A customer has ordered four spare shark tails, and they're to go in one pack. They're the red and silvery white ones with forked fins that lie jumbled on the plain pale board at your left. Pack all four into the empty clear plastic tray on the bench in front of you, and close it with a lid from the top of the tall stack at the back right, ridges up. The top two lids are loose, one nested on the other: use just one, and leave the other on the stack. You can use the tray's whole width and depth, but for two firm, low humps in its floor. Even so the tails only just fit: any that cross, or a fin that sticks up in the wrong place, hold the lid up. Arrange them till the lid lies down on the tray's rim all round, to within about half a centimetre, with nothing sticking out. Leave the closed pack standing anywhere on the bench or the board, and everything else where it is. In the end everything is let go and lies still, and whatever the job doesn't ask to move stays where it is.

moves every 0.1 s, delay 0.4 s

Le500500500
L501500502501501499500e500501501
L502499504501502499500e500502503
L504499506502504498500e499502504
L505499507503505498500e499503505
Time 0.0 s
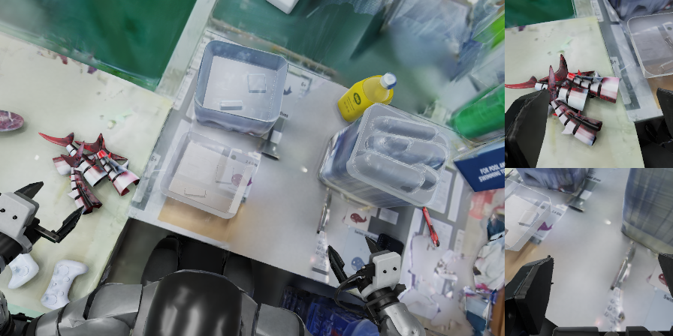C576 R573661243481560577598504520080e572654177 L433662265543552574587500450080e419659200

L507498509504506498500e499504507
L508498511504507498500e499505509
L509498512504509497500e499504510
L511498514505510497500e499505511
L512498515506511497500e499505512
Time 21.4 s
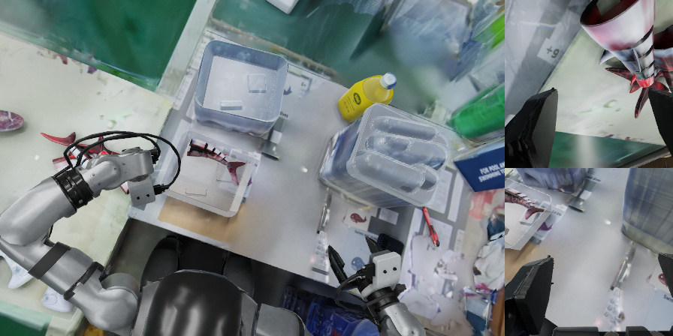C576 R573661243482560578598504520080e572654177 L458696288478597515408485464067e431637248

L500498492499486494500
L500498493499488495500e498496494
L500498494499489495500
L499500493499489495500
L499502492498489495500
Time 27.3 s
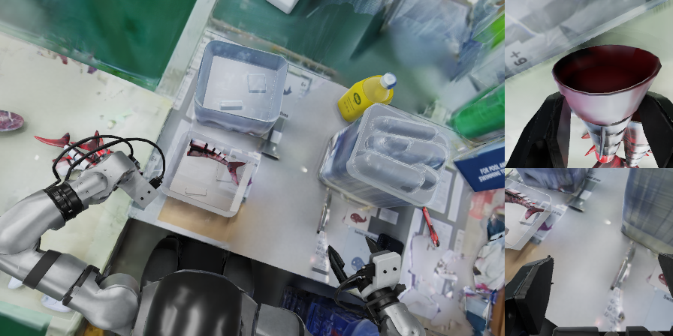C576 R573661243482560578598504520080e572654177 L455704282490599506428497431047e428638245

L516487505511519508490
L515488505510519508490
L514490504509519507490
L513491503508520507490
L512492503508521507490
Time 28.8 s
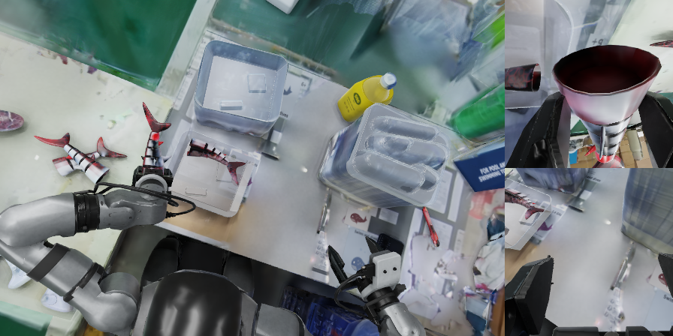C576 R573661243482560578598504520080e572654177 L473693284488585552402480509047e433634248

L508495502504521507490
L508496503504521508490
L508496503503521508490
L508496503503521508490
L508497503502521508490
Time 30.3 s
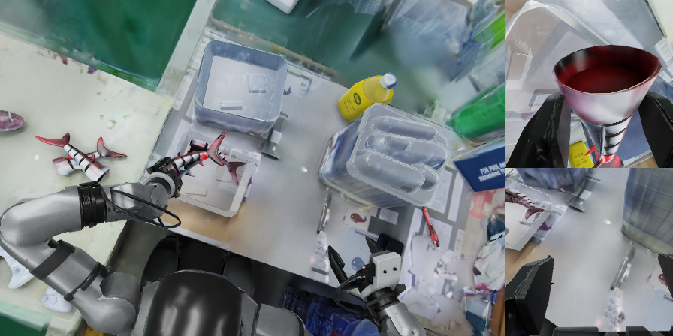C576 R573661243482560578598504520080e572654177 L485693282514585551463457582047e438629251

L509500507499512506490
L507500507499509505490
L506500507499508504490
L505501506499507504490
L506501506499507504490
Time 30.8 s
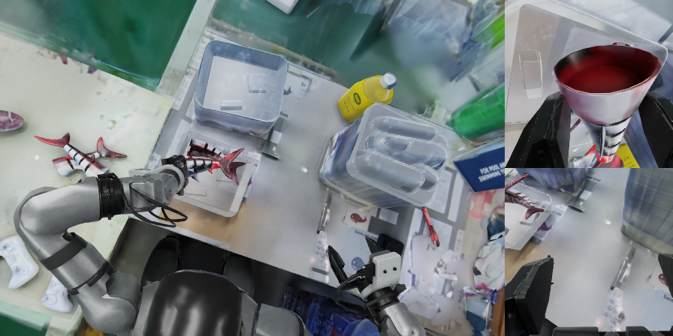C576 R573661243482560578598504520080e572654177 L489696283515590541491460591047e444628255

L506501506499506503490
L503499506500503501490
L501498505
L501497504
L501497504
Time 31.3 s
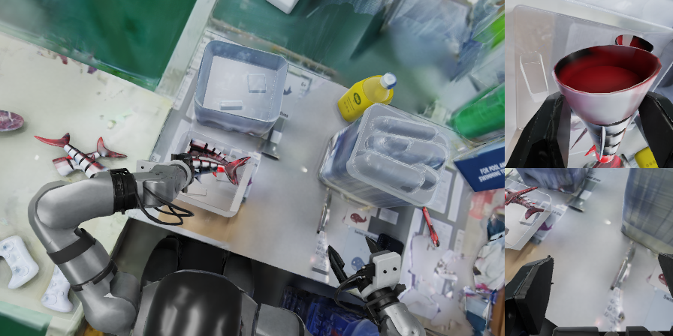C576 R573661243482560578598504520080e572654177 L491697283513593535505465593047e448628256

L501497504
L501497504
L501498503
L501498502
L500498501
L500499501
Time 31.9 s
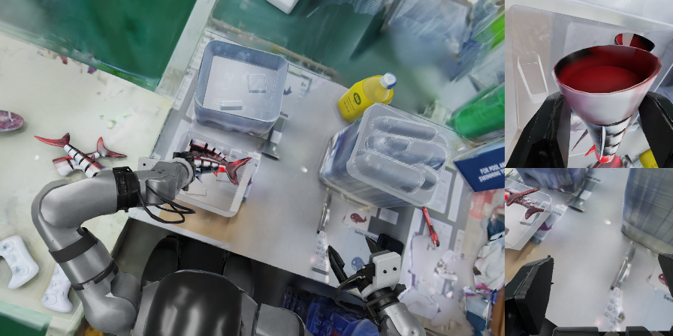C576 R573661243482560578598504520080e572654177 L491697284513593534506465593047e449628257

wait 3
L500510500500501502490
L499518499
L498522499500500502490
L498514500
L499512500
L499512500e506500503
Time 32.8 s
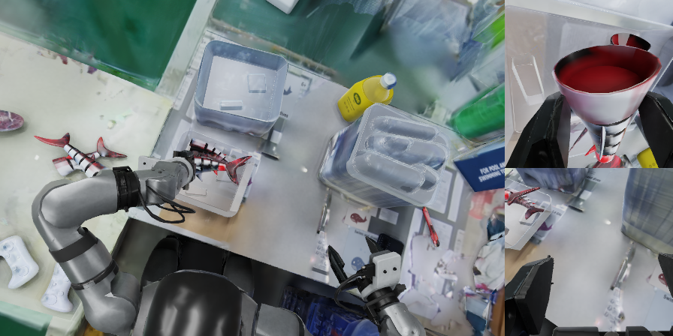C576 R573661243482560578598504520080e572654177 L491700284512593535507464593047e449628257

L500513500e508500503
L499511499
L498510498
L499509498
L499510498
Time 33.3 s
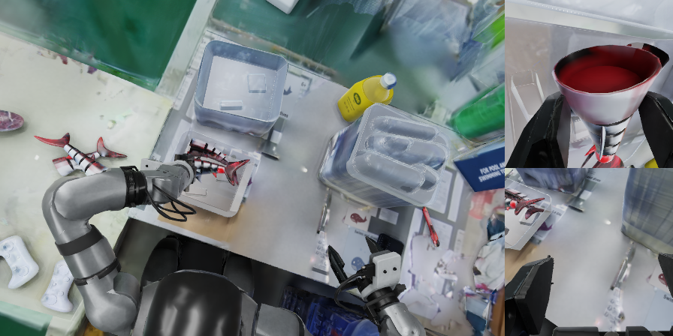C576 R573661243482560578598504520080e572654177 L491705285512592537508462592047e451631260

L499510498
L499508498
L499504498499499501514e505497500
L499503498499499501511e505496500
L498502498499499500509
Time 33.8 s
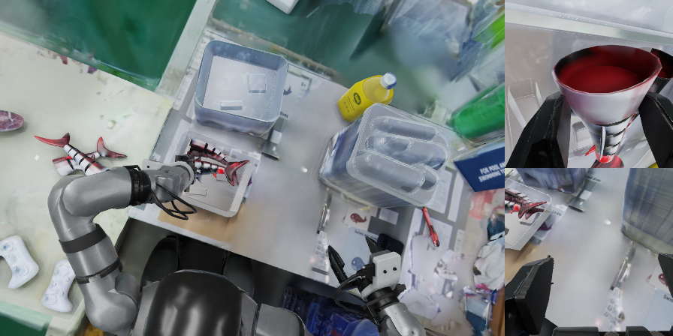C576 R573661243482560578598504520080e572654177 L491709285512592536507463593047e452632260

L497503498
L498502498
L499502497
L499502498
L500501498
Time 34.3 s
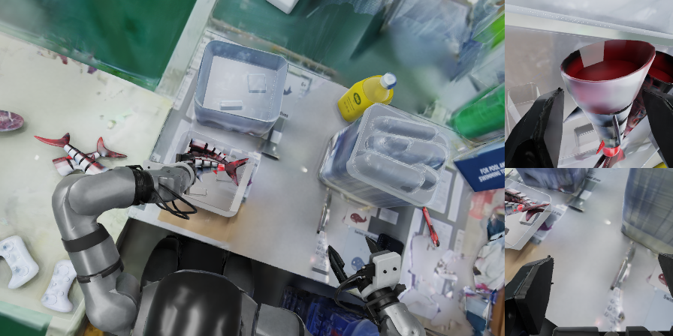C576 R573661243482560578598504520080e572654177 L491709285512592537507462592058e453632261

hold
hold
hold
hold
L498489497
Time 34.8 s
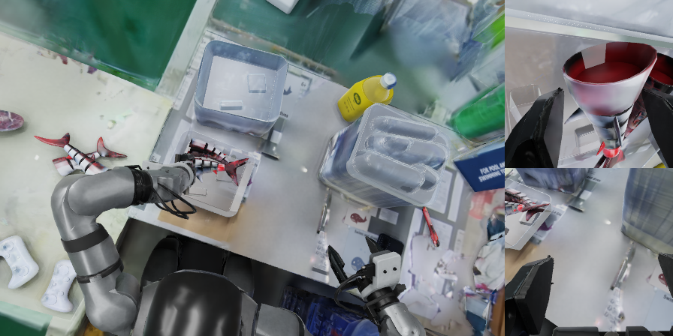C576 R573661243482560578598504520080e572654177 L491710285511593536507463593058e453631260

L496478494
L495467495499499500500
L497462496499497500500
L493473499499490499500
L488487499498483498500
L484496501498479498500
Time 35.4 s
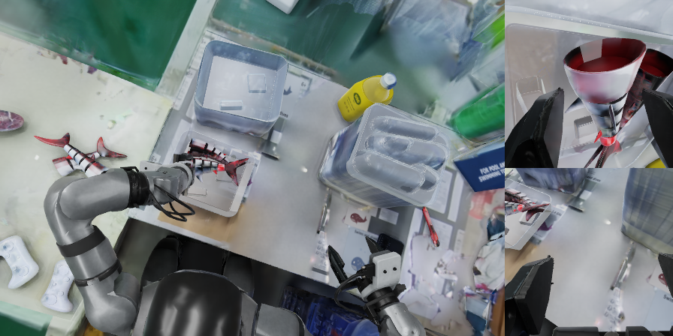C576 R573661243482560578598504520080e572654177 L490703284511592536506463593058e451628258

L484495504499477497500
L483495504500477497500
L483497503500477497500
L482498502500477498500
L482499502499477498500
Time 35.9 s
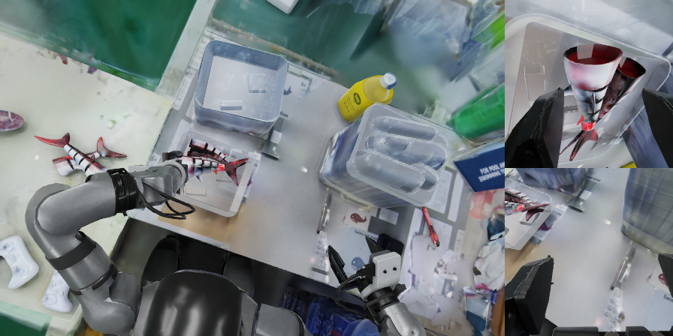C576 R573661243482560578598504520080e572654177 L485696284504593536484465592058e448624254

L481499502499477497500
L481499503499477497500
L481499503500477497500
L482500502500477498500
L482500502499477498500
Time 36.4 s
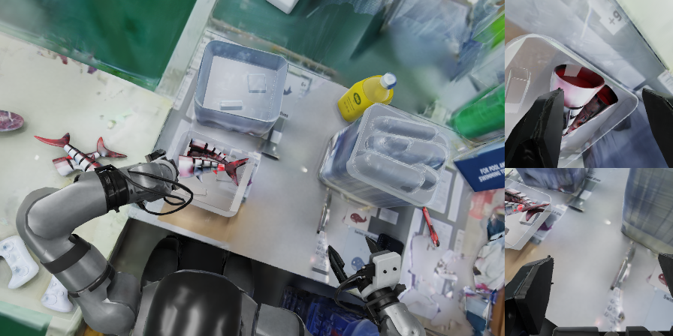C576 R573661243482560578598504520080e572654177 L478696285495593536453466581058e445624253

L482500502499477497500
L482500502499476497500
L481500501499476497500
L482500501499477497500e489508497
L482500502500477497500e487510497
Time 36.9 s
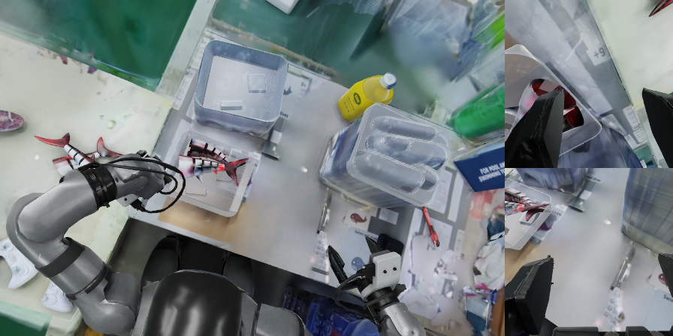C576 R573661243482560578598504520080e572654177 L470696286486594531427469561058e442625251

L483499502500478497500
L485498503500478497500
L484499502499477497500
L482500501498477498500
L482500500498477498500
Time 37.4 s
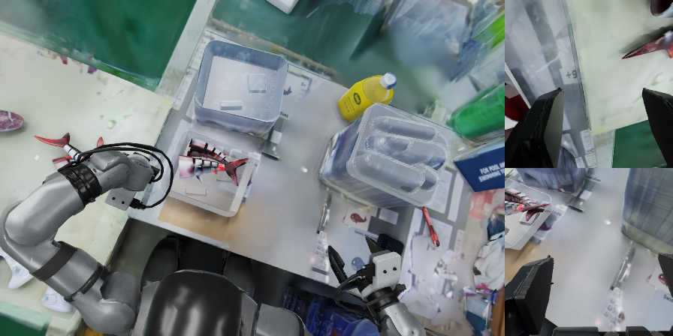C576 R573661243482560578598504520080e572654177 L461697286479595524409472532058e437627250

L482500501499477497500e490510497
L482500501499476497500e490511496
L484498503499477496500
L486495504500478497500
L484497503499477497500
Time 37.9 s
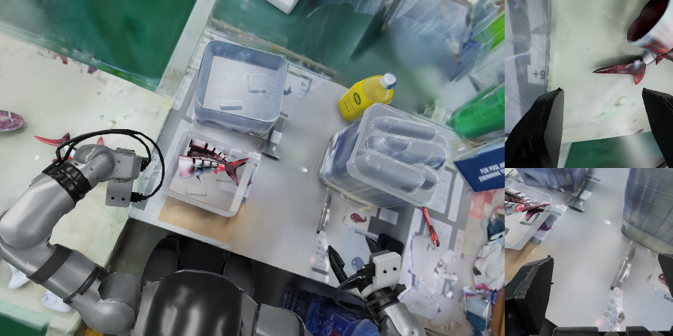C576 R573661243482560578598504520080e572654177 L452697287474596514403474500058e435629248

L483498501499477497500
L482499501498477497500
L482498501498477497500
L482498502498477497500e496508499
L484497502499478497500e496508499
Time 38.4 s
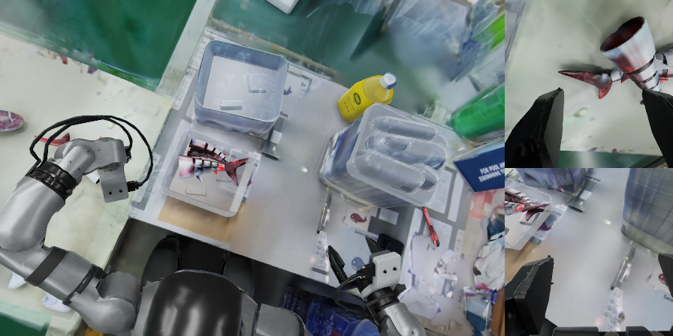C576 R573661243482560578598504520080e572654177 L444696288475597504408477468058e432632247

L488495504500481496500
L492494505501485497500
L495497503501491498500
L496498503501493498500
L495498502500493498500
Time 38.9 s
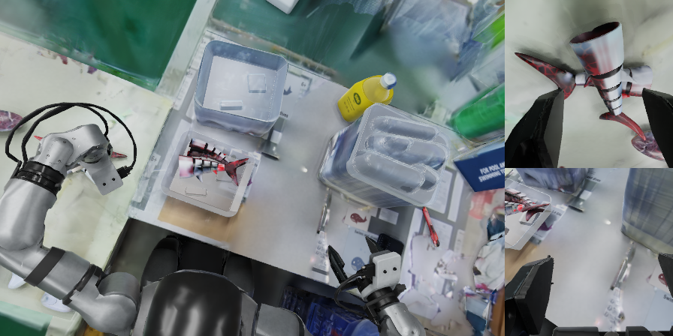C576 R573661243482560578598504520080e572654177 L435696288478597492423478440058e431634246

L494498502500491498500
L495498502500491498500
L495498502500491498500
L495498502500493499500
L498499501500496499500
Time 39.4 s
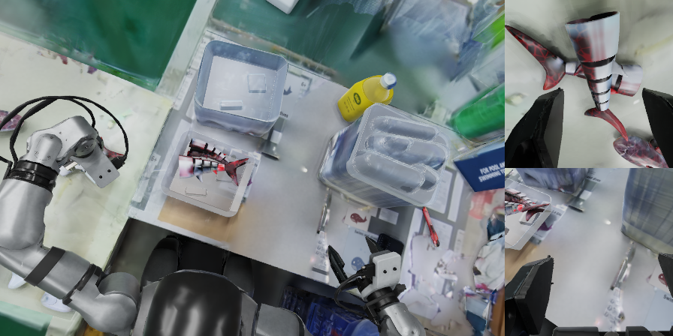C576 R573661243482560578598504520080e572654177 L432695289480597489431479431058e431635247

hold
hold
hold
L497511503500499499496
L493520506
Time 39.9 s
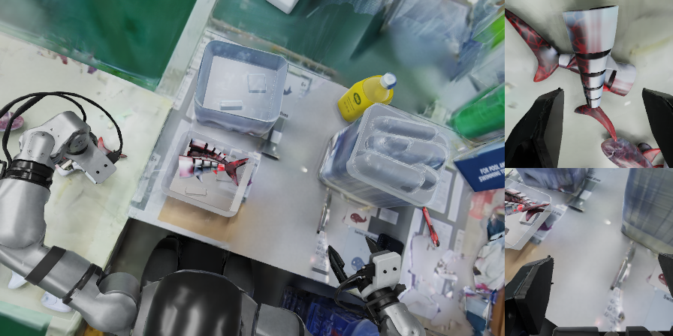C576 R573661243482560578598504520080e572654177 L430695289482598488437479425058e431635247

L494517506
L494513506501500499500
L495513504
L494514503500499499500
L496509503
L496507502
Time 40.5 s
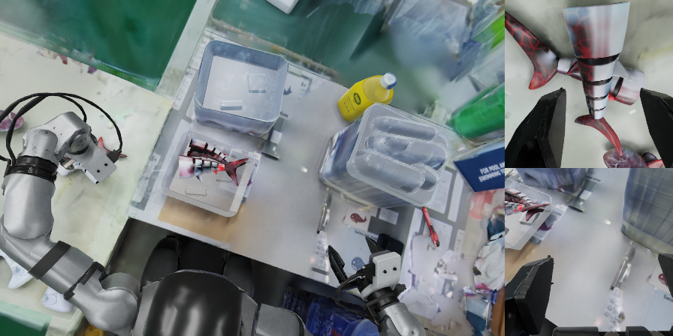C576 R573661243482560578598504520080e572654177 L428701290484598486437479425054e432638250

L498507501
L498507500
L498507500
L497507500
L496506500
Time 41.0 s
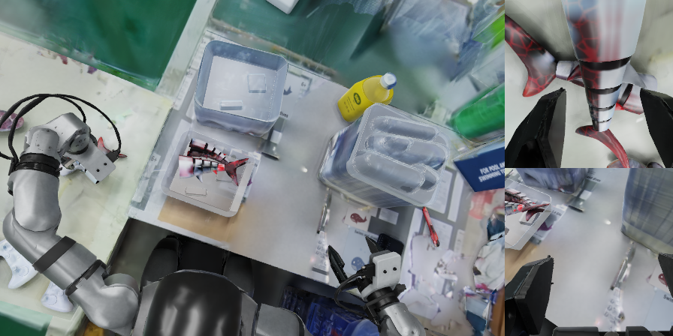C576 R573661243482560578598504520080e572654177 L427706291485598486437480425054e433640252

L495505500
L496503500501500501460
L497501500500500501460
L497500500500500501461
L497500500500500501472
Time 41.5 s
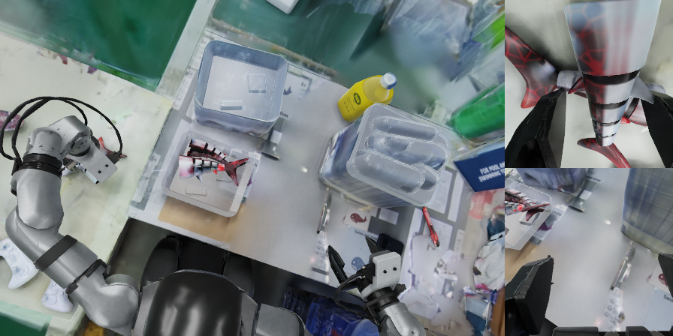C576 R573661243482560578598504520080e572654177 L427709291486598486437480425054e433642252

L497500499500500501473
L497500499500500501473
L498500500
L498500500
L498500500
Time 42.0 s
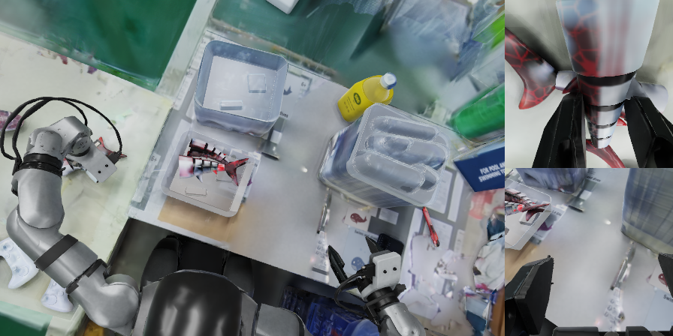C576 R573661243482560578598504520080e572654177 L427709291485598486437480425028e433642252

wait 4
L500489500
L501479500
L517477500501497496490
L533483498501495492490
L541487499502493490490
L543489498503493489490
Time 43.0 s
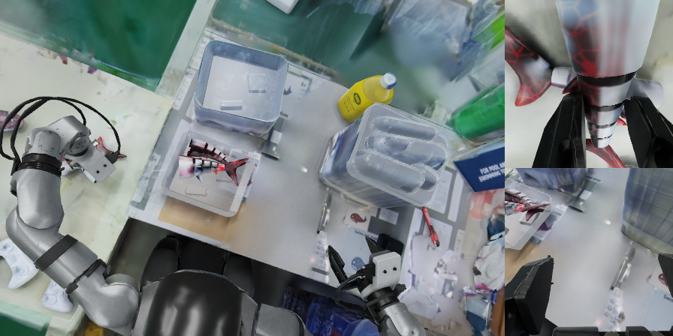C576 R573661243482560578598504520080e572654177 L425706291483598487438479424028e433641252

L545490496504492489490
L548491495504492488490
L535493497502495491490
L534494496503495491490
L540492496505494489490
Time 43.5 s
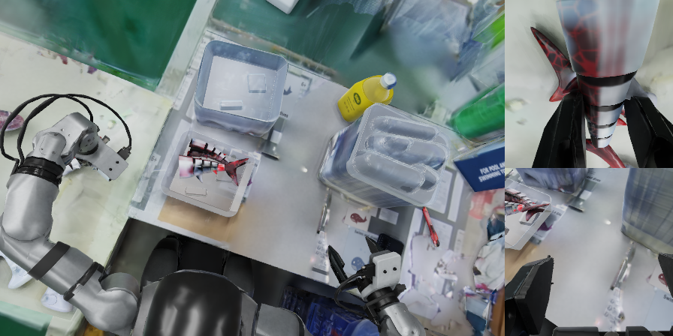C576 R573661243482560578598504520080e572654177 L439700290495599489444488418028e432636249

L548491494506493487490
L534493496504495491490
L534494495504496492490
L539493495506496492490
L547492493507495491490
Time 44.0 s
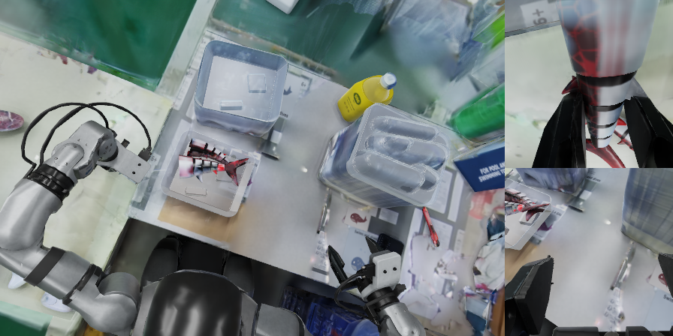C576 R573661243482560578598504520080e572654177 L454698288508599494453499412028e431634247

L534493495504497493490
L533494494505498495490
L538494494507498495490
L545494491508498495490
L531494494506498496490
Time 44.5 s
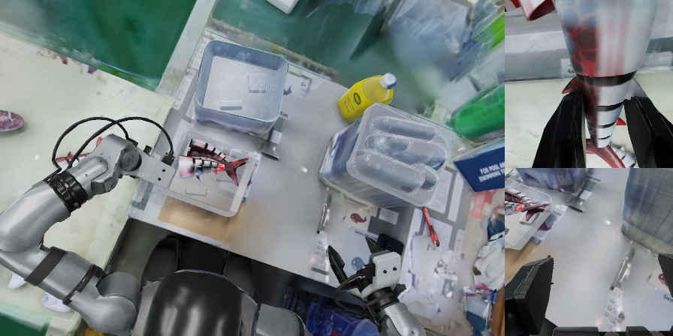C576 R573661243482560578598504520080e572654177 L468697286517598501460508409028e433632248

L530493493507499499490
L535493492509500501490
L543493489511501502490
L528494493508499500490
L523493492508499502490
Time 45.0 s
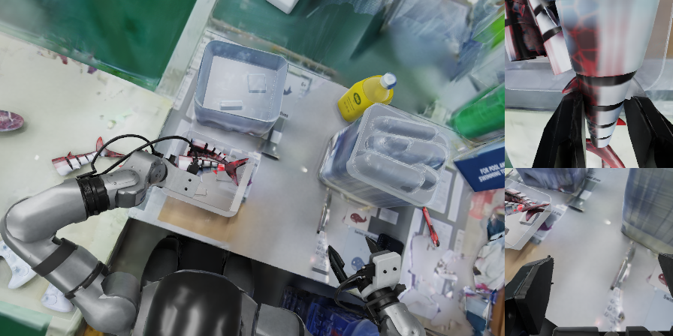C576 R573661243482560578598504520080e572654177 L481696284521597511464518408028e440630253

L523493492509501504490
L525494489509502506490
L519492494508500504490e529500505
L515492495507500503490
L513493495506500503490
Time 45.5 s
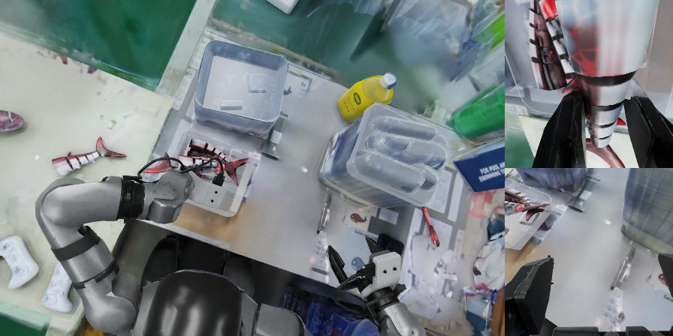C576 R573661243482560578598504520080e572654177 L495694279515596523460527413028e453628258

L511495494505500503490
L509495496505501502490e518488492
L508494497504501501490e515485490
L507496496503500502490
L506499495502500502490
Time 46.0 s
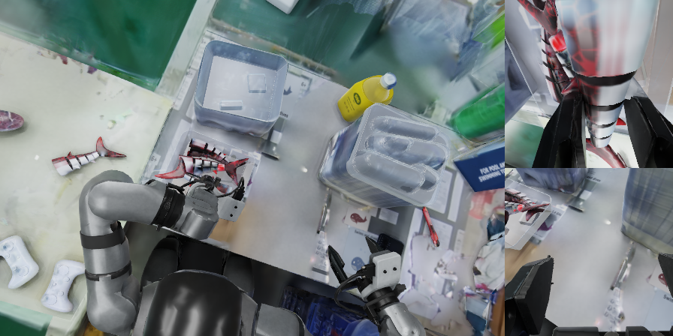C576 R573661243482560578598504520080e572654177 L501693277507594533456533416028e466627260

L506498496503500502490
L504497498
L502498499e505493494
L501498501e501494495
hold
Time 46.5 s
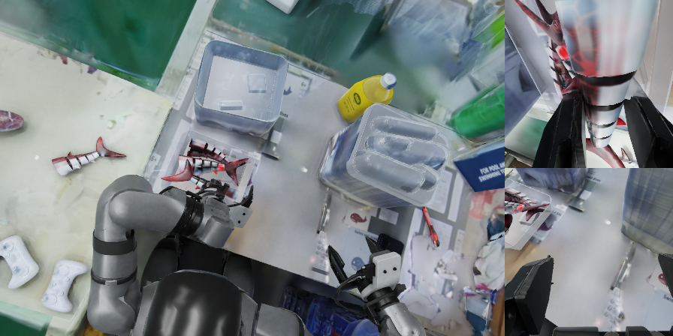C576 R573661243482560578598504520080e572654177 L504691276504592538454536419028e473624257

hold
L501499498
hold
hold
hold
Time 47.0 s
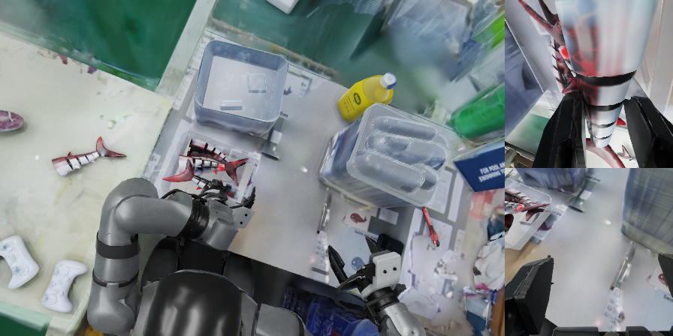C576 R573661243482560578598504520080e572654177 L505691276504592539454536419028e475622256

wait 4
L499509500496498503490
L498518499492497505490
L498523502493497505490
L499521503496497503490
L499517503
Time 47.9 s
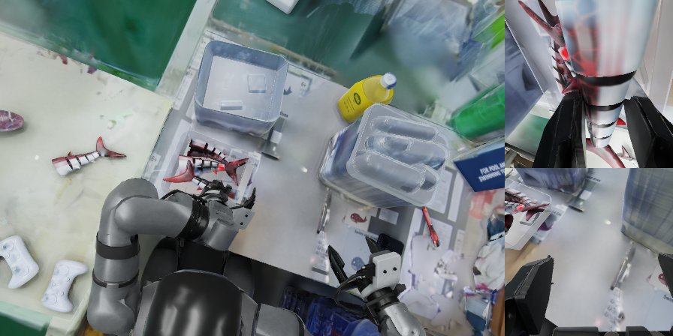C576 R573661243482560578598504520080e572654177 L505691275503593537454534418028e476623257

L499514503
L499512503
L499511502
L498509501
L498509501
